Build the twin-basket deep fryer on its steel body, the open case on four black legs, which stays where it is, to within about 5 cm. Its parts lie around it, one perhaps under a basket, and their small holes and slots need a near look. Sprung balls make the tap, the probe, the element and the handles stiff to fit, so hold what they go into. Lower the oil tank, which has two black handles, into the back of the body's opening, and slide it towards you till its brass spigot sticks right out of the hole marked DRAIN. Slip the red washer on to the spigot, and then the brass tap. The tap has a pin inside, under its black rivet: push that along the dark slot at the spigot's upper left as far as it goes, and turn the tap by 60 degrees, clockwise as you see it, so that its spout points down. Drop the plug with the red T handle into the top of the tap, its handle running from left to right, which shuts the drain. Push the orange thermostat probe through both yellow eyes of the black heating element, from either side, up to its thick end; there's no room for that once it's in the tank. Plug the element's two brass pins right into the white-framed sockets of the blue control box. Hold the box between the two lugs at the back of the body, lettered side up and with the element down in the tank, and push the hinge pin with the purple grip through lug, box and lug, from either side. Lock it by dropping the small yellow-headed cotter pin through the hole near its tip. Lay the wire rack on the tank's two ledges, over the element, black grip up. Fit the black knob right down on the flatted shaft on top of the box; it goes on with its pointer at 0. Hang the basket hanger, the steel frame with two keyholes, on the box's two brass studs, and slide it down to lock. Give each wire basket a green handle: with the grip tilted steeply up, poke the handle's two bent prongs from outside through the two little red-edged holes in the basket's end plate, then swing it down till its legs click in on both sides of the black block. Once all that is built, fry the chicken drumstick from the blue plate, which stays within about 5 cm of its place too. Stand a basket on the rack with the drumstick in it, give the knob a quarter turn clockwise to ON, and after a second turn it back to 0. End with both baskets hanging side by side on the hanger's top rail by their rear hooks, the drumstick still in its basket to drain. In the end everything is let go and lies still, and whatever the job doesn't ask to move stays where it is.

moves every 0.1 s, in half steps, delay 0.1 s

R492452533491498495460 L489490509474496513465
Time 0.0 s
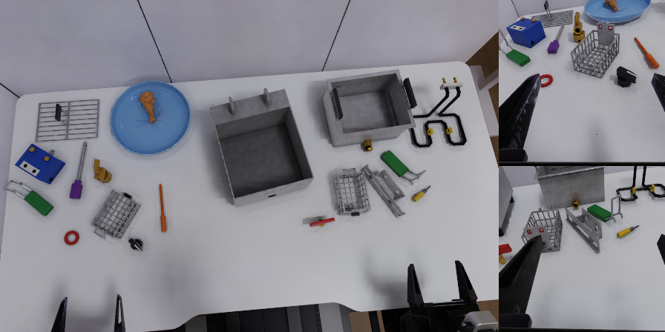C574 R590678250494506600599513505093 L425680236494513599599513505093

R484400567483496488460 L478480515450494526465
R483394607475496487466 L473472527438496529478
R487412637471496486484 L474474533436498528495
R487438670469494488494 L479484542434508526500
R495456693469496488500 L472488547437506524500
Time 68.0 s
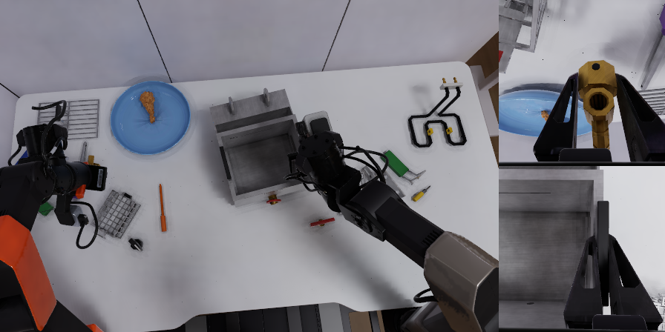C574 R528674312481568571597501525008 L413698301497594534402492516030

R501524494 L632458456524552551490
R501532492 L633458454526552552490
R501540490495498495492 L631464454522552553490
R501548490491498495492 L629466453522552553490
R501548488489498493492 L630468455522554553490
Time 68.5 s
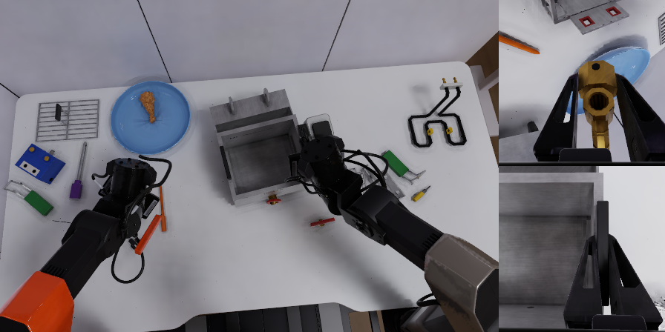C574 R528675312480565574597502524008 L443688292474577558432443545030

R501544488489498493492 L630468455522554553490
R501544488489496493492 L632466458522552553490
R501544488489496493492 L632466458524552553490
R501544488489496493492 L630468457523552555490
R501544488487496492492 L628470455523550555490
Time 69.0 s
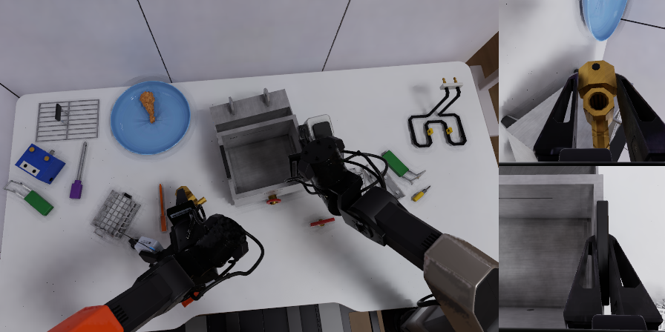C574 R528675312480564574597502524008 L473676283474547584490412547030

R501544488487496492492 L626472455523548555490
R501544488487496492492 L625474453521548555490
R501544488487496492492 L626494459522548553490
R501544488487496492492 L629514463524546549490
R501544488487496490492 L602580486518530534490
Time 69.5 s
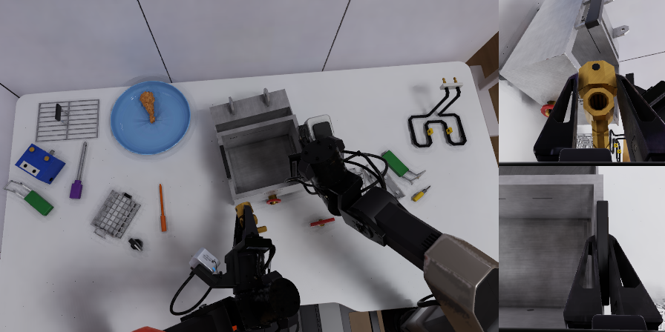C574 R528675312480564574597502524008 L503669274496521598547414520030

R501544488487496492492 L582636506509518523490
R501544488487498492492 L552644516502508516490
R501544488487496490492 L528620518499502510490
R501544488487496490492 L510564515
R501544488487498492492 L507536511
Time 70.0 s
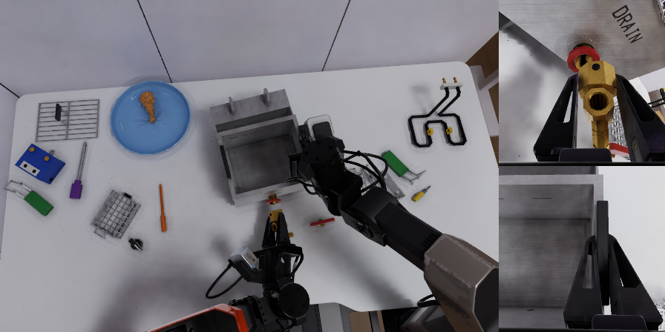C574 R528675312480564574597502524008 L515695276503517599558419512030

R501544488487496492492 L503516504
R501544488487496490492 L502506502
R501544488487496492492
R501544488487496492492
R502544486487496492492
R501544488487496490492
R501544488487496490492
R501544488487496492492
R501544488487496492492 L495498507498498500490
R502544486487496492492 L492494513496498498490
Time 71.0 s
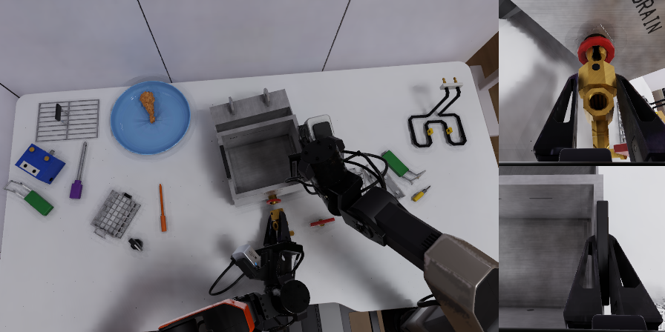C574 R528675312480564574597502524008 L516697277502517598558420513030

R502544486487496492492 L495492509
R501544488487496490492 L498492504
R501544488487496492492
R501544488487496492492
R501544488487496492492
R501544488487498492492
R501544488487496492492
R502544486487496490492
R501544488487496490492 L500496504
R501544488487496492492 L499496510
R501544488487496492492 L497498512
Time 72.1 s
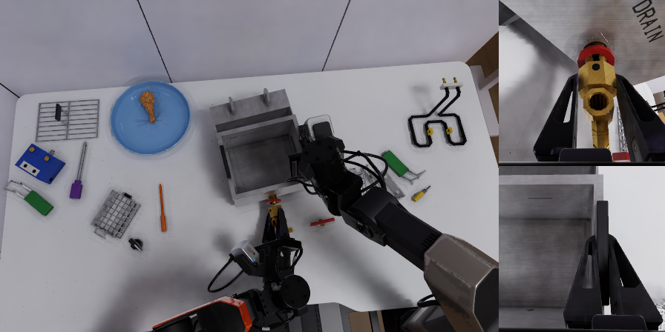C574 R528675312480564574597502524008 L515696279502518598557419514030

R501544488487498492492 L497498512
R501544488487496490492 L497500510500500502490
R501544488487496490492 L499504508
R502544486487498492492 L499502508
R501544488487496492492 L499502510
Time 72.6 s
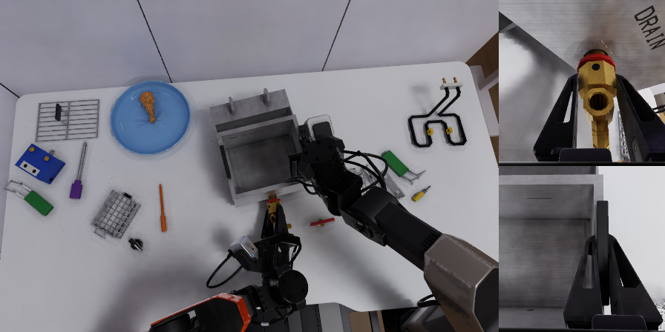C574 R528675312480564574597502524008 L514696281502518598557419514030

R501544488487496490492 L499502508
R501544488487498492492 L500502504
R501544488487496492492
R502544486487496490492
R501544488487498492492
R501544488487496492492
R501544488487496490492
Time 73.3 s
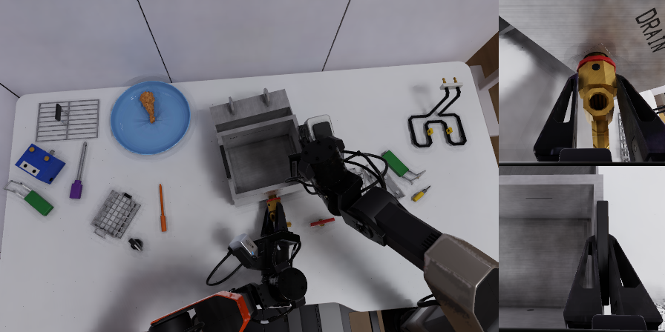C574 R528675312480564574597502524008 L514696282502518598557419514030

R501544488487496490492
R504544484487496492492 L498502504
R504544480489496493492 L497502508
R504544480489498493492 L497500512
R504544482487498490492 L496500514
R504544482485496490492 L494502515
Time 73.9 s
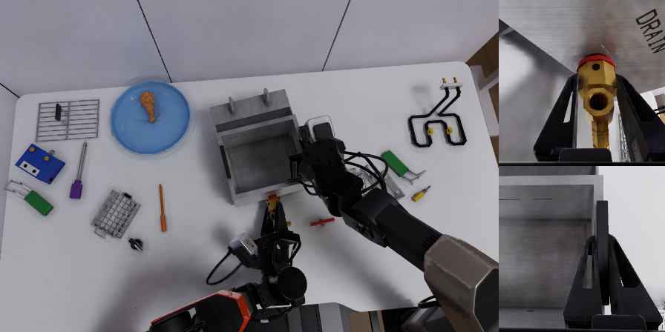C574 R528675312480563575597503524008 L514696283502518598558419514030

R504544480485496490492 L494500517
R504544480485496490492 L494500515
R504544482485496490492 L494502513
R504544482485496490492 L494502513
R504544480485496490492 L494500513
R504544480485496490492 L494500513
R504544482485496490492 L494500513
R504544482485496490492 L494502513
R504544480485496490492 L494500513
R504544480485496490492 L494500513
R504544482487496492492 L494502513
R504550480485496490492 L494500515
R505556478485496490492 L494500515
R505562476485496490492 L494500515
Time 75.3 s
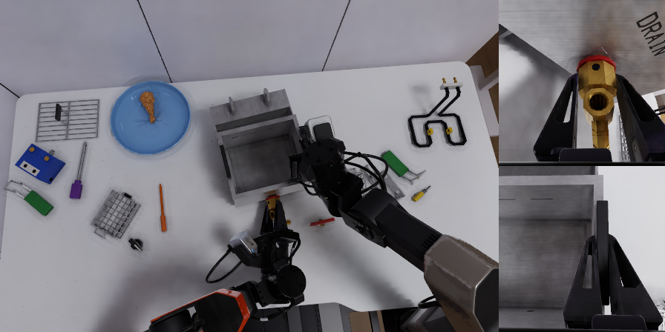C574 R529675312480563575597503524008 L514696283502518598558420514030

R505568474485496490492 L494500515
R505566474483496490492 L494500515
R507566475481496488492 L494502515
R507566475482496486492 L494500513
R505566474482496486492 L494500515
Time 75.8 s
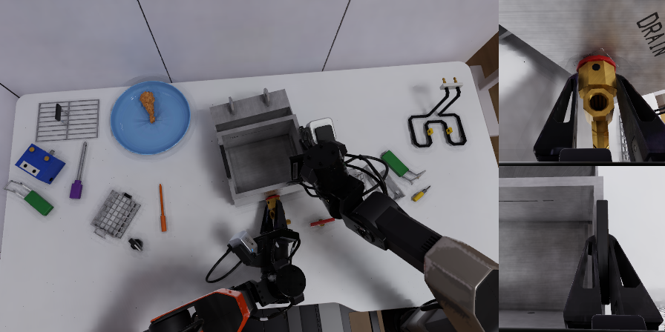C574 R528675312479561577597504524009 L514696283502518598558420514030

R505566474480496485492 L494500515
R507566475479496487492 L494500513
R505566474479496487492 L494500513
R505564474479496487492 L497502510
R505566474479496487492 L497500510
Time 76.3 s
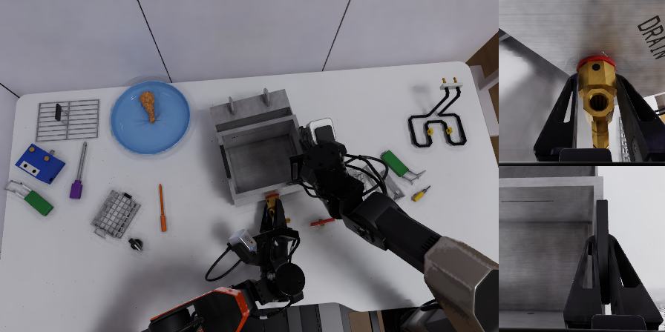C574 R528675312479561577597504524009 L514696284503518598558419514030

R505566474479496487492 L495500509
R505564474479496487492 L497498506497498510490
R505564474481496488492 L498496504495498522490
R505566474479496487492 L498496504493500527490
R505566474479496487492 L498496504493500525490
R505566474479496487492 L500496504493498525490
R507566475480496485492 L500496504495498528490
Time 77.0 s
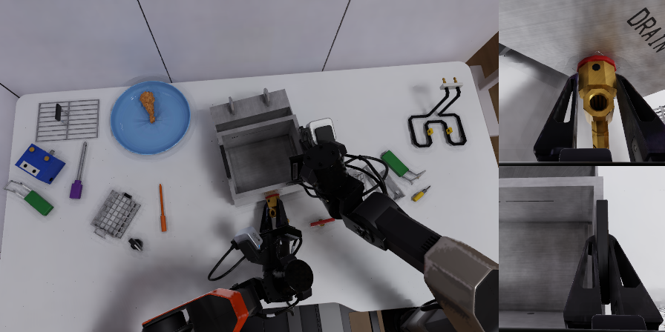C574 R528675312479561577597504524009 L514696284498524597573434518030

R505564474479496487492 L500496502494498530490
R505564474479496487492 L500496502493498527490
R505566474480496485492 L500496502496500516490
R505566474479496487492 L500496502
R505564474479496487492 L498496502
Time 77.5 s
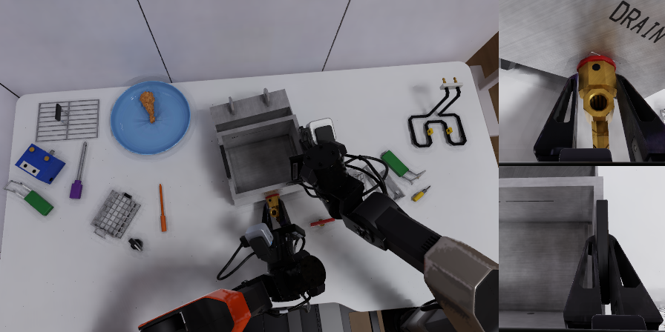C574 R528675312479561577597504524009 L514696284493527596584450521030

R505564474479496487492 L498496502
R505566474480496485492 L500496502
R505566474480496485492 L500496502
R505564474479496487492 L498496502
R505564474479496487492 L498496502
R506552483480496485492 L500496502500498500490
R505540489480496485492 L500496502500498504490
R503526494481496488492 L500500502499500508490
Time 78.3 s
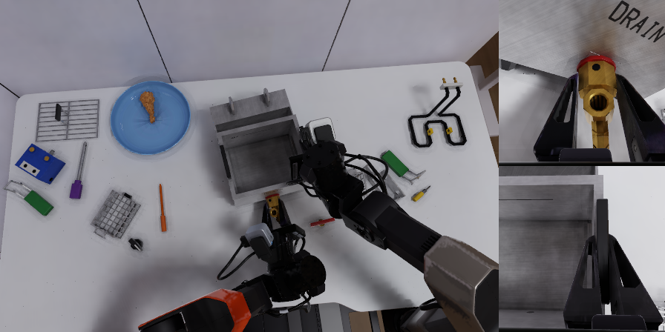C574 R529675312480564575597502524008 L514696284492528596585451521030

R502510500485496490492 L500502502497500508490
R502510500491498493518 L500502502497500508490
R502510500494498497518 L500500502499498508490
R500510500496498498514 L498500502499498506490
R497494512 L500500502499500506490
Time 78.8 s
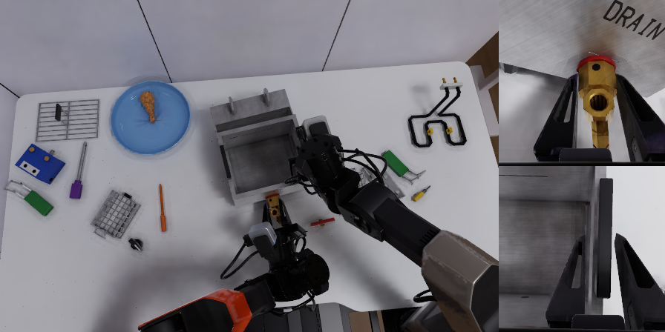C574 R529679310482572567596499527025 L514696284491528595587457522030

R502452500505502505500 L500500502496500520490
R506418487507502505500 L500500500492498531490
R546410485507502505500 L500500500492498535490
R584412490507500507500 L500500500491498537490
R601432496507504505500 L500500500492500531490
